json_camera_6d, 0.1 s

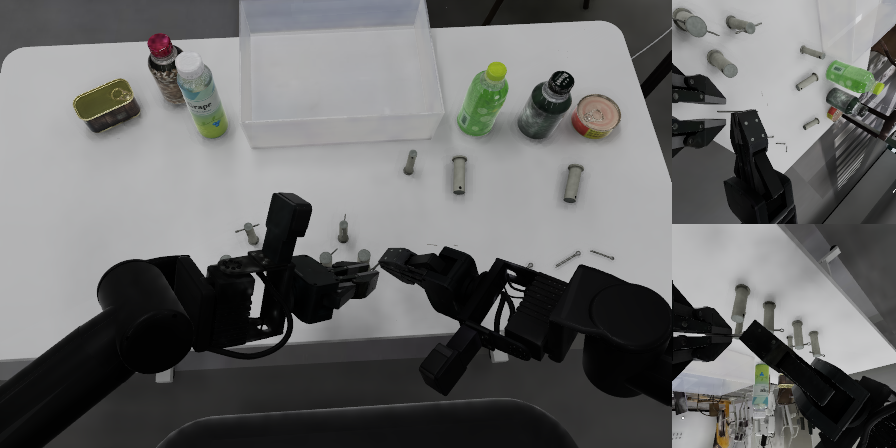R 79 52 761, -73 -26 64, -35 -65 -67, 3. L 38 74 757, 78 -8 62, 60 39 -70, 16. Camera 846, 0 -38 -93
{"right": {"position": [0.079, 0.052, 0.761], "rotation": [-0.592, 0.709, -0.384, -0.349, -0.655, -0.670], "gripper": 0.003}, "left": {"position": [0.038, 0.074, 0.757], "rotation": [0.188, -0.915, -0.357, 0.598, 0.395, -0.698], "gripper": 0.016}}

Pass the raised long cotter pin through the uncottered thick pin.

{"right": {"position": [0.079, 0.052, 0.761], "rotation": [-0.592, 0.708, -0.384, -0.349, -0.655, -0.670], "gripper": 0.000}, "left": {"position": [0.041, 0.074, 0.759], "rotation": [0.197, -0.916, -0.350, 0.595, 0.396, -0.699], "gripper": 0.000}}
